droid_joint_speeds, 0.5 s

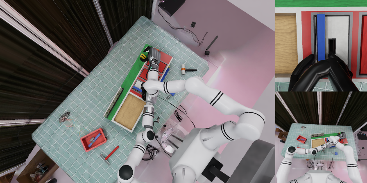R joints 81 -101 27 -44 43 82 -21, 578 -288 134, 84 22 -50, 23 -97 -3, 43, tips -24 89 126, -44 123 152, -31 77 82, -45 76 74, -65 69 67. L joints -75 -105 -26 -78 38 24 107, 420 -109 97, 26 5 -97, 17 -99 0, 27, tips 19 96 117, 46 116 143, 39 79 96, 49 70 65, 58 73 48. Camera 351 26 1123, 10 -11 -99, -77 -63 -1

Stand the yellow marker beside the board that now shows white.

[0.00, 0.00, 0.00, 0.00, 0.00, 0.00, 0.00, 0.53, 0.000, 0.000, 0.000, 0.000, 0.000, 0.000, 0.000, 0.000, 0.000, 0.000, 0.000, 0.000, 0.000, 0.000, 0.000, 0.24, 0.18, 0.01, -0.37, 0.05, 0.20, 0.00, 0.66, 0.000, 0.000, 0.000, 0.000, 0.000, 0.000, 0.000, 0.000, 0.000, 0.000, 0.000, 0.000, 0.000, 0.000, 0.000]
